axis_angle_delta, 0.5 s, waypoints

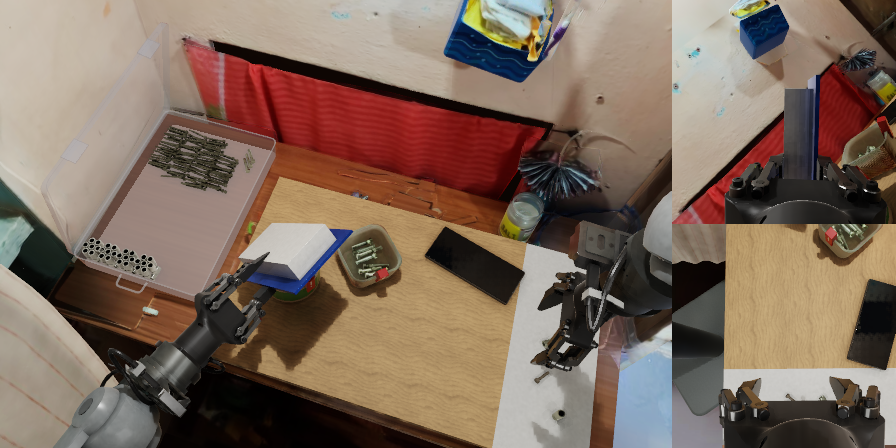R 288 -301 183, 9 15 -99, 84 -54 -1, 79. L 489 21 172, 59 -81 -1, -58 -41 -70, 34. Camera 123 27 896, 49 -14 -86, -27 -96 0

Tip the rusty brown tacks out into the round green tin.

right position: 0.0 0.0 0.0; gripper: 8.0
left position: 0.0 0.0 3.9; rotation: -0.60 0.80 0.01 23.8; gripper: 0.0
